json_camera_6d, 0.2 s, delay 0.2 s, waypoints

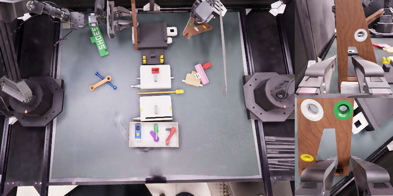R 193 -336 794, -37 25 90, -79 -59 -16, 20. L -54 -330 796, 100 -5 2, 5 98 -21, 29. Camera 802, 0 -21 -98
{"right": {"position": [0.193, -0.336, 0.794], "rotation": [-0.491, 0.768, -0.411, -0.790, -0.592, -0.162], "gripper": 0.020}, "left": {"position": [-0.054, -0.330, 0.796], "rotation": [0.007, -0.206, -0.979, 0.051, 0.977, -0.205], "gripper": 0.029}}

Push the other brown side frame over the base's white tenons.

{"right": {"position": [0.183, -0.344, 0.773], "rotation": [-0.568, 0.347, -0.746, -0.427, -0.899, -0.093], "gripper": 0.000}, "left": {"position": [-0.094, -0.326, 0.764], "rotation": [0.008, -0.205, -0.979, 0.057, 0.977, -0.204], "gripper": 0.023}}
